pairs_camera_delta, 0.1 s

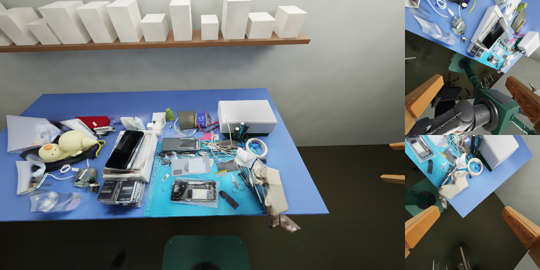R 373 51 263, -22 22 95, 63 -71 31, 72. L -508 -2 212, 48 50 72, 74 -67 -3, 72. Base. Camera 538, -2 -60 -80

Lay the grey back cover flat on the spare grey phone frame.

R: position x=+0 y=+0 z=+0 rotation rx=+0.0 ry=+0.1 rz=+0.0 | L: position x=+0 y=+0 z=+0 rotation rx=+0.0 ry=+0.0 rz=+0.1 | base forward=+10 left=+3 turn_left=+0.1
